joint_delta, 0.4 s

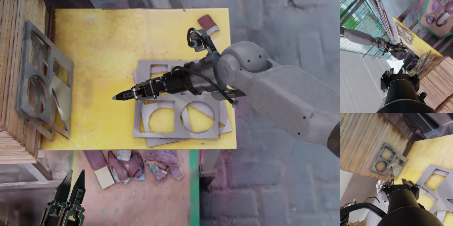R joints 3 60 -64 62 98 -34 -37, 539 64 105, 0 88 -48, 50 -41 -76, 34. L joints 115 -62 -19 -129 124 21 -8, 328 135 234, 96 -28 0, 20 67 -71, 40. Camera 134 -30 1069, 35 -2 -94, -4 -100 0

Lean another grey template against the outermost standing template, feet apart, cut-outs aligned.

R588495397465366547391501 L500500500500500500500501
